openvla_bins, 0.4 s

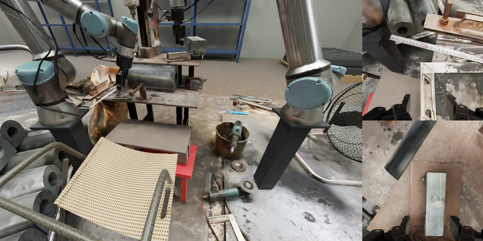R -9 -472 881, 7 81 58, -37 -52 77, 63. L -330 -186 790, -34 78 52, -4 -56 83, 57. Camera 368, 0 -83 -56

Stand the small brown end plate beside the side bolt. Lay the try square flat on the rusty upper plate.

126 130 131 128 128 129 181 128 128 128 128 128 128 167
